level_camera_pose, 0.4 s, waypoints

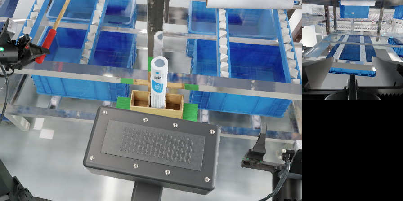R 274 582 194, 20 7 98, -98 4 20, 86. L -319 755 501, 66 60 45, -65 76 -6, 21. Camera 767, 0 91 42, 100 0 0
R568646298520507598402504520086 L420689375566560545435576494021

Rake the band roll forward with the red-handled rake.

L418684362566562542435575493000
